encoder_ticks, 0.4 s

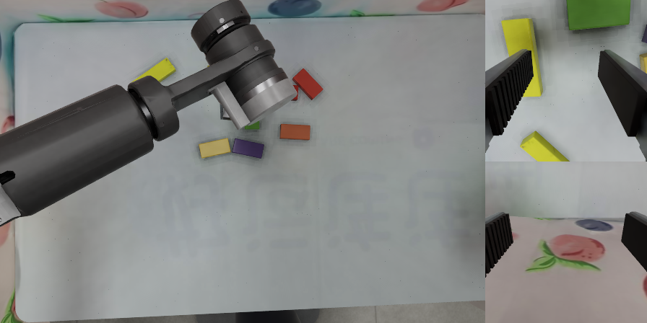R joints -34 99 103 -99 146 -147 59, 468 -395 329, 3 -3 -100, 100 1 3, 75. L joints 0 95 23 -57 -101 67 37, 576 74 77, 6 -5 -100, -99 13 -7, 50. Camera 411 87 737, 5 -3 -100, -4 -100 3
1666,3178,3225,926,3706,372,2721,75,2050,3131,2311,1400,901,2805,2466,50

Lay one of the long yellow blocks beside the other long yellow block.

1666,3178,3225,926,3706,372,2721,75,2095,3169,2306,1586,872,2791,2558,53
